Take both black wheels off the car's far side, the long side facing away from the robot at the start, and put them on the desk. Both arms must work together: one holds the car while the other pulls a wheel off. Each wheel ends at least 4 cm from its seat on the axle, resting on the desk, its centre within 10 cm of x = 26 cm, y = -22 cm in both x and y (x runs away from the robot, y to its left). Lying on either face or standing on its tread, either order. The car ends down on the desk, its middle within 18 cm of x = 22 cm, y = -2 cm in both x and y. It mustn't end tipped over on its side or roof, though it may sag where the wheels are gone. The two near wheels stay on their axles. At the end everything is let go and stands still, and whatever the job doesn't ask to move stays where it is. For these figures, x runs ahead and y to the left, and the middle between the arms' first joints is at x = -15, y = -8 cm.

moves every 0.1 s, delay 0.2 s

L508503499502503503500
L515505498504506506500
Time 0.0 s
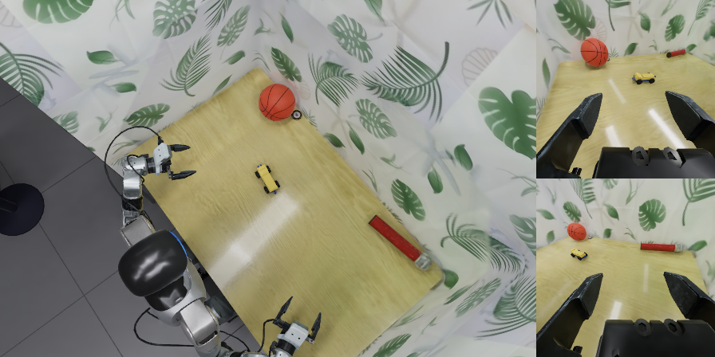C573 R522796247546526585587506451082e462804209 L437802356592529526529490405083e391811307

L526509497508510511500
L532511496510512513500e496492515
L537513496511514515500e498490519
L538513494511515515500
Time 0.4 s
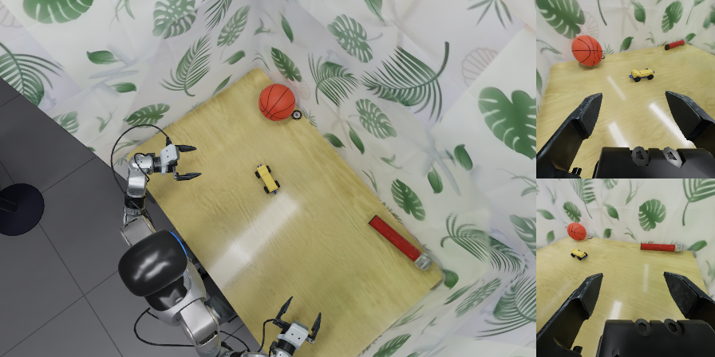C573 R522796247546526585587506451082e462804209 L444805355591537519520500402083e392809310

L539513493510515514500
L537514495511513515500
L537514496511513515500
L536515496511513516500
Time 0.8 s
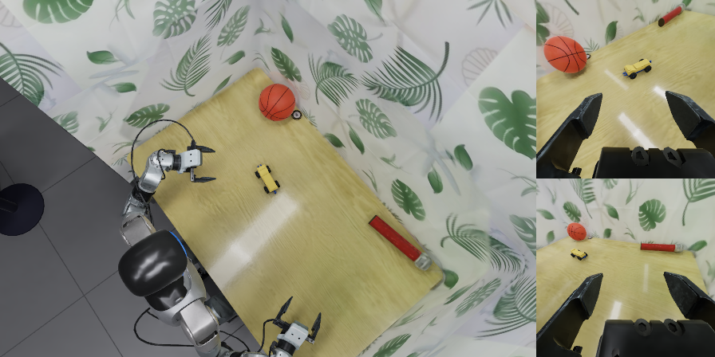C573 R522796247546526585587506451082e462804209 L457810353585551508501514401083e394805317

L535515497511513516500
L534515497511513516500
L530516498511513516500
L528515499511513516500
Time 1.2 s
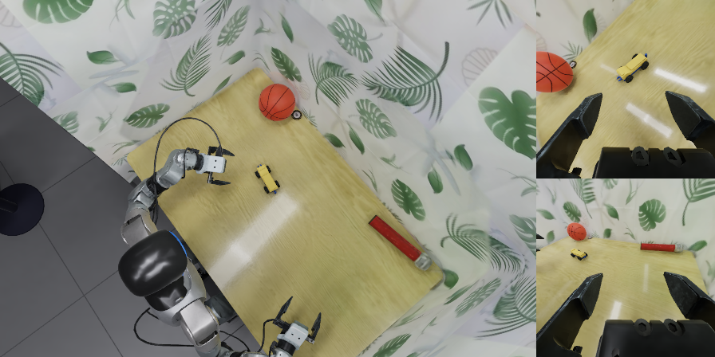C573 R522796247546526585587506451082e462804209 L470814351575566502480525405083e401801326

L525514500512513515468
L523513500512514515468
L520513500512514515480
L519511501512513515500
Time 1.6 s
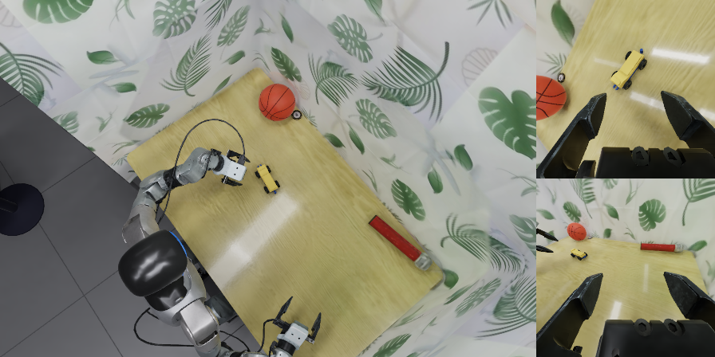C573 R522796247546526585587506451082e462804209 L479820349562579499459531414054e411795332

L518511501512513515500
L517510502512513515500
L516509503512514515500
L515507503511513513500
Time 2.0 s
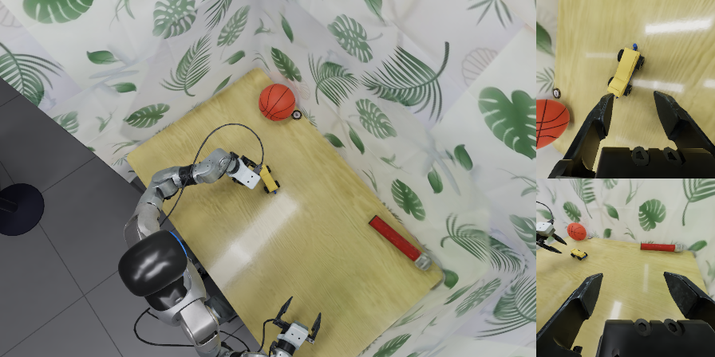C573 R522796247546526585587506451082e462804209 L485825348545589500439531427051e421791334

L511503503508509509500
L510501503507507507500
L511499504507507506500
L513497503507507505500
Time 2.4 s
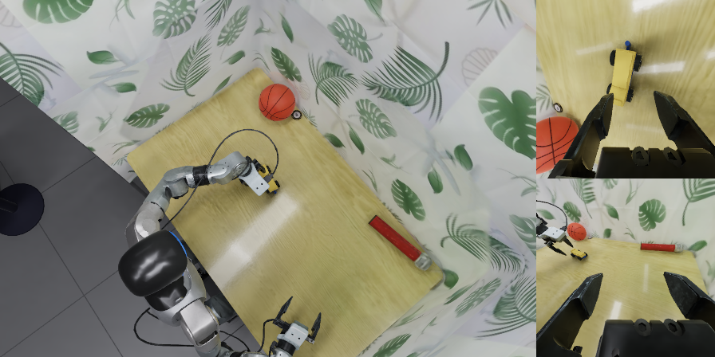C573 R522796247546526585587506451082e462804209 L488829348532595503426527439051e429788333

L511497504507506505500
L509495503505504502500
L509494503505504502500
L510494503505504502500e512487498
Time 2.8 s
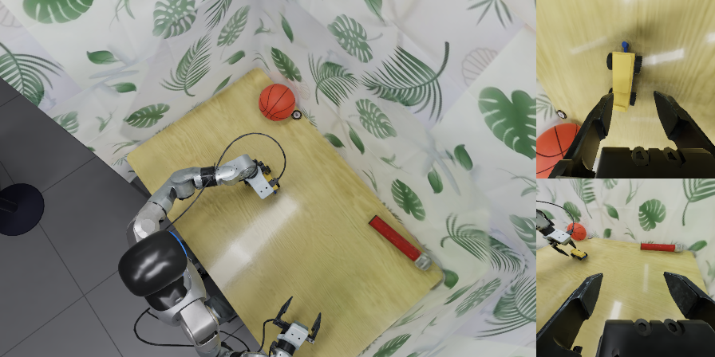C573 R522796247546526585587506451082e462804209 L490831348524597507419524447051e434786332

L512494503505505503500e515486497
L509495502503503501500
L507494501
L507491502
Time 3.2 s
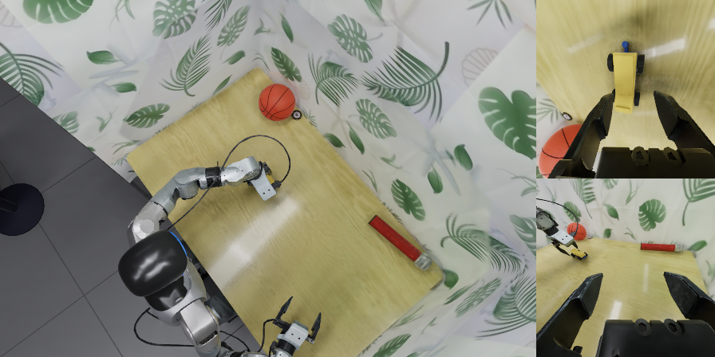C573 R522796247546526585587506451082e462804209 L491832349519598510415522452051e437784331

L507490501
L507490501500500497500
L507490501500500497500
L506492501
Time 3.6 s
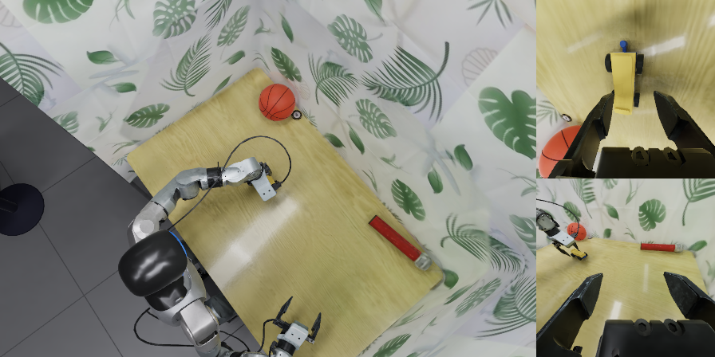C573 R522796247546526585587506451082e462804209 L491832349519597511415522453051e437784331

L504494501
L503496501
L502498500
hold
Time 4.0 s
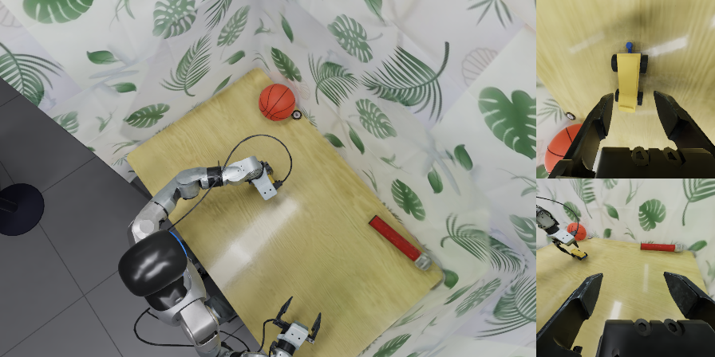C573 R522796247546526585587506451082e462804209 L493830349521597511415524453051e438783331

hold
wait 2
L503507501
L504513502500499500500
L503513503
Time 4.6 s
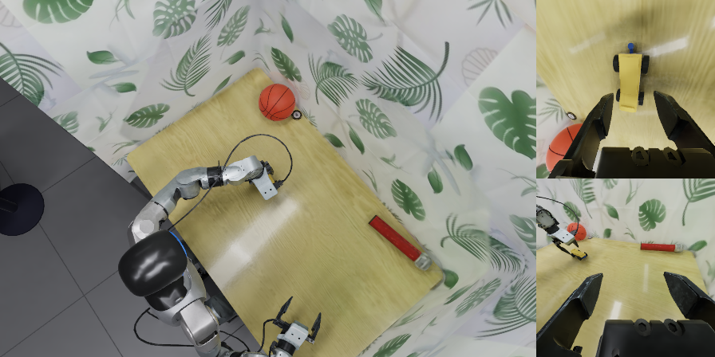C573 R522796247546526585587506451082e462804209 L493831349522597511415524453051e438783330

L501512504
L501511503
L501511502
L500507503
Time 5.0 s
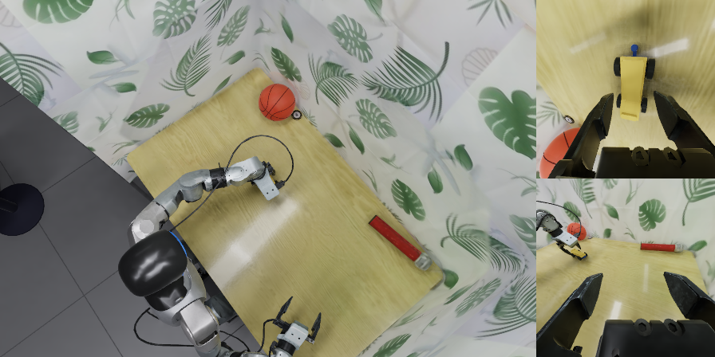C573 R522796247546526585587506451082e462804209 L495835349522597510416525451051e440784328

L499507502
L499508502
L500509502
L500509502
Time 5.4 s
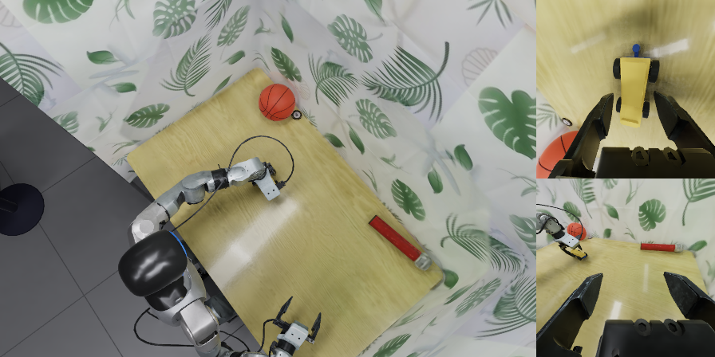C573 R522796247546526585587506451082e462804209 L495837350523597511416525451051e442784327

L499506502501500501460
L498504502501500501460
L498502502501500501463
L498502501501500501468
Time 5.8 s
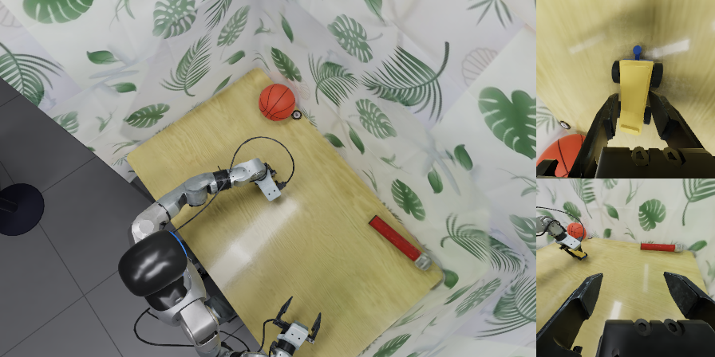C573 R522796247546526585587506451082e462804209 L496839350523597511416525451034e444784326

L498502501501500501468
L498502500501500501468
L498502500
L498502500
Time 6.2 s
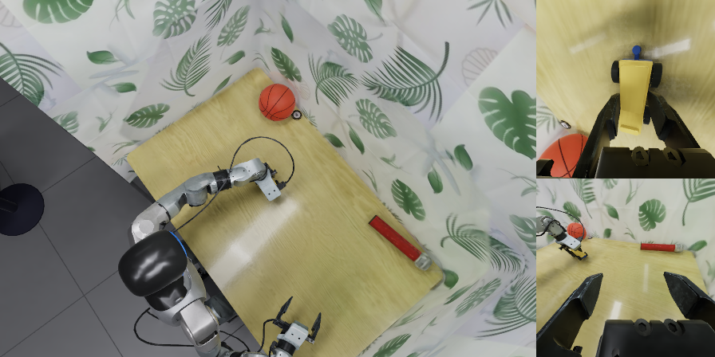C573 R522796247546526585587506451082e462804209 L496839350523597511416525451034e444784326

L498502501
L498501500
L498501500
hold
hold
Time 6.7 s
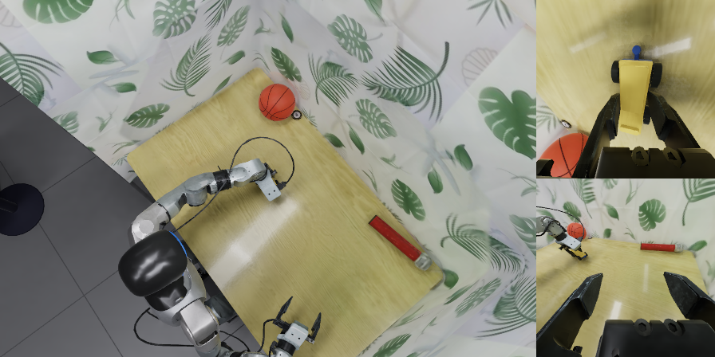C573 R522796247546526585587506451082e462804209 L496839351523597512416525451034e443784326

hold
R498501508498498501461 L499493495502503498490
R496501517496497502461 L499485491504505495490
R492502530493494503474 L500477487507509489490
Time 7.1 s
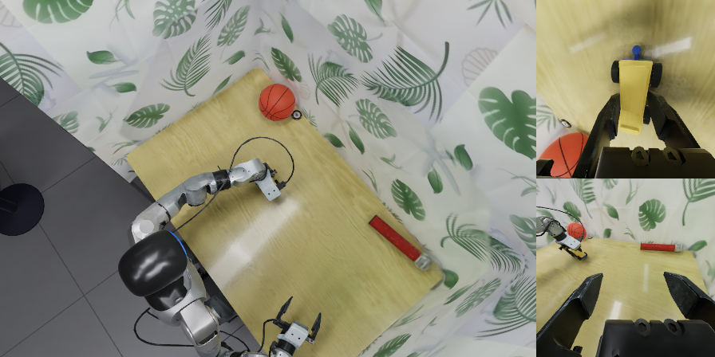C573 R522797248545527585587507451070e463804210 L495839350523597512416525452034e441785327

R490503537491492504493 L506471485509512485490
R492503528493494503500 L507475490507509487490
R492505529493494504500 L511478491507509486490
R491505532492494504500 L510481493508509485490
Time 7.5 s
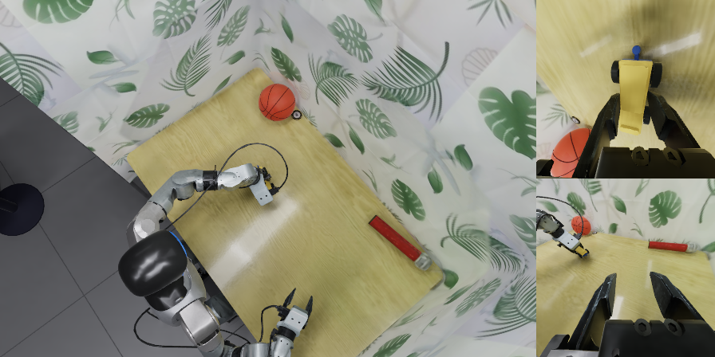C573 R520797258537535586591506458044e468803211 L493834346533593515414536463034e432788332

R492504530493494503500 L507484496508507487490
R490506530492494504500 L509483496508508486490
R490506534491493505500 L510484496508508485490
R491504529492494504500 L508485498507507487490
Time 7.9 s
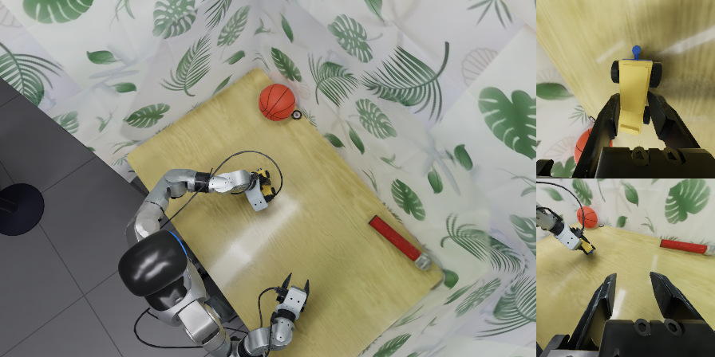C573 R517798269530543585593507464044e476801215 L494832343545588517416548475034e426789333

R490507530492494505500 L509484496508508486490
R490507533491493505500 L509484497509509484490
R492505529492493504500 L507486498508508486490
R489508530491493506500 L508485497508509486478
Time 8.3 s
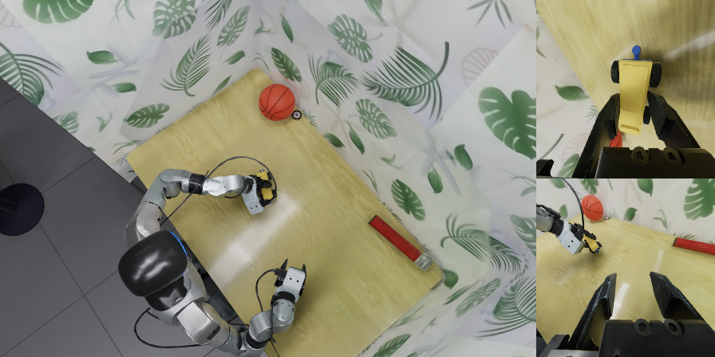C573 R515798280522551583595506471044e485798221 L495830341557580519421560487023e422791334

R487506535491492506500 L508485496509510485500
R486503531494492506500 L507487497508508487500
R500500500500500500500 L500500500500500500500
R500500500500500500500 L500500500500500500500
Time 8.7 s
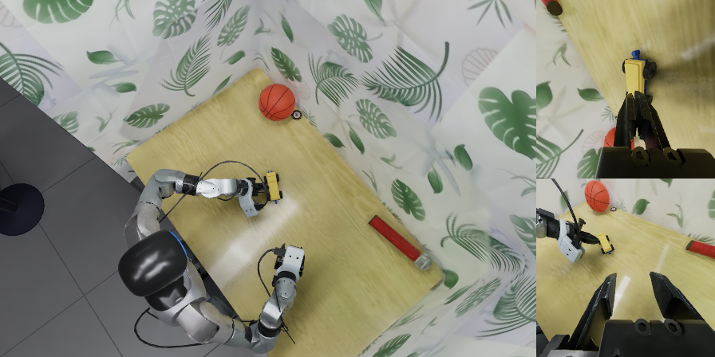C573 R512799291513560579597508478044e492793226 L496828339569570518429571500000e418792334

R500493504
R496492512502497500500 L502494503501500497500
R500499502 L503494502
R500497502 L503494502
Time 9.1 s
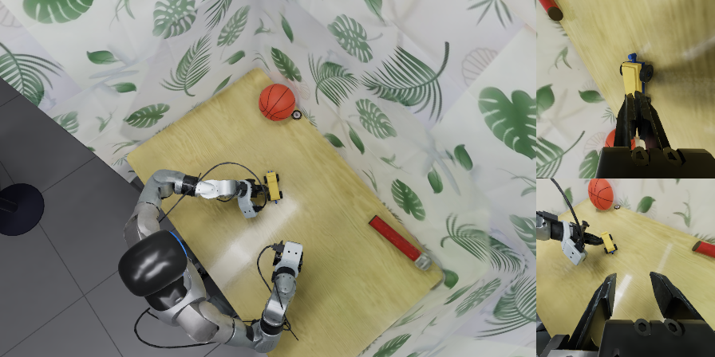C573 R512800291513561578597507478044e493791226 L496830338568571518428569500000e417792334

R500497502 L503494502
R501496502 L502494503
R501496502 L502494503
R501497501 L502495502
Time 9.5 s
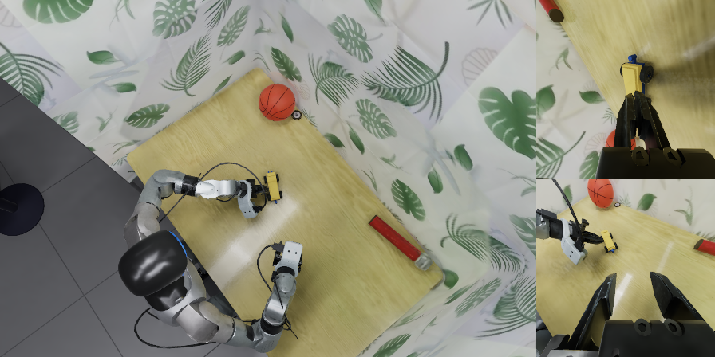C573 R512800291513561578597508478044e493791227 L496830338568571517428569500000e417792334

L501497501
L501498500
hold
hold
